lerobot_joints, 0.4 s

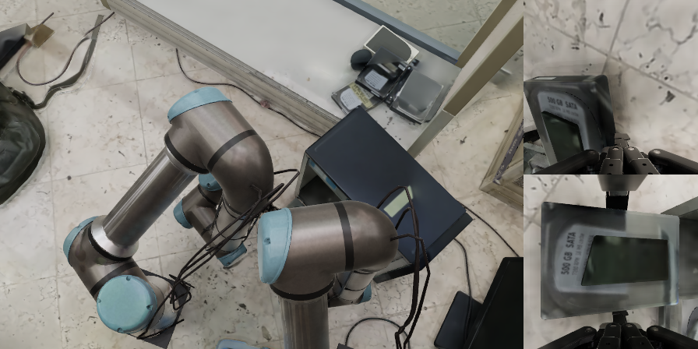R joints 118 -44 145 -204 -105 143, 318 -43 52, 33 -13 -93, 83 -44 35, 0. L joints 58 -34 140 -219 -115 -4, 379 69 46, 8 -54 -83, 57 72 -41, 0. Camera 69 1 1436, 28 10 -96, 34 -94 0
{"right_j1.pos": 117.9, "right_j2.pos": -44.2, "right_j3.pos": 144.8, "right_j4.pos": -204.2, "right_j5.pos": -105.5, "right_j6.pos": 143.5, "right_grip.pos": 0, "left_j1.pos": 58.0, "left_j2.pos": -34.4, "left_j3.pos": 139.8, "left_j4.pos": -218.6, "left_j5.pos": -115.0, "left_j6.pos": -3.9, "left_grip.pos": 0}

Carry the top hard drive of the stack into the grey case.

{"right_j1.pos": 115.4, "right_j2.pos": -43.5, "right_j3.pos": 143.7, "right_j4.pos": -205.7, "right_j5.pos": -104.8, "right_j6.pos": 141.1, "right_grip.pos": 0, "left_j1.pos": 58.0, "left_j2.pos": -34.4, "left_j3.pos": 136.8, "left_j4.pos": -215.9, "left_j5.pos": -115.9, "left_j6.pos": -3.7, "left_grip.pos": 0}
